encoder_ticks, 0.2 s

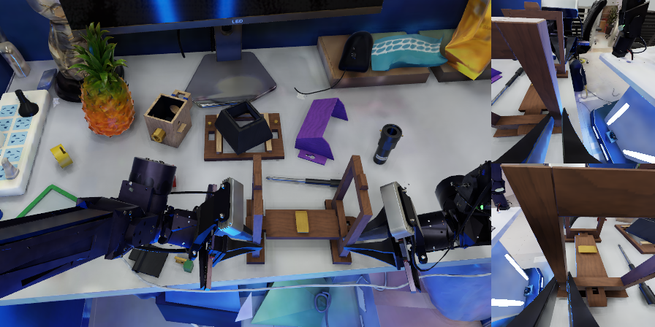R joints -21 111 48 -44 -71 -110, 286 -239 52, 24 91 -33, 97 -26 0, 12. L joints -35 128 81 -5 60 51, 324 -91 57, -24 -90 -38, -97 25 0, 12. Camera 71 -12 607, 59 -15 -80, -25 -97 0
1805,3311,2596,1550,1245,798,12,1653,3508,2966,1992,2725,2632,12

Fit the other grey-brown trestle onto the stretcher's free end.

1812,3291,2586,1577,1262,835,0,1645,3514,2969,2008,2722,2619,0
